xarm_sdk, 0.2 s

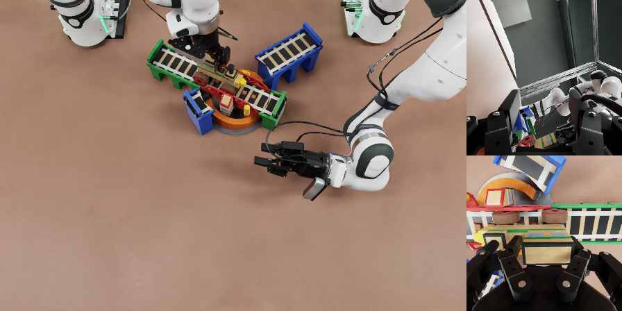R 256 -65 182, 1 0 -100, -46 -89 0, 74. L 556 83 203, -14 -96 22, -25 25 93, 58. Camera 859 22 1059, -33 -1 -94, 0 100 -1
right.set_servo_cartesian([255.8, -64.8, 182.3, -179.9, -0.3, -27.3])
right.set_gripper_position(719)
left.set_servo_cartesian([556.1, 83.2, 202.8, 76.5, -16.2, -4.5])
left.set_gripper_position(563)

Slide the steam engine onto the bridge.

right.set_servo_cartesian([269.8, -29.9, 183.2, -180.0, -0.1, -26.8])
left.set_servo_cartesian([555.9, 83.2, 202.9, 76.5, -16.2, -4.5])
left.set_gripper_position(560)
